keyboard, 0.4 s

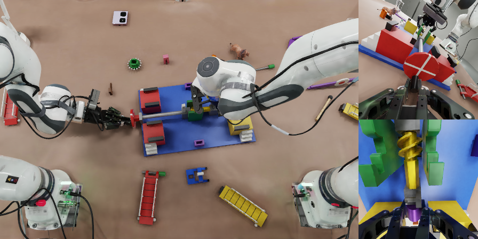R 172 971 424, 26 97 4, -13 0 99, 33. L -233 998 367, 93 37 -8, 13 -52 -84, 17. Camera 1027, -1 94 35, 100 1 0

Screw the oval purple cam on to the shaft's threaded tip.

R> s1 x33 L> a2 r2 w14 x17
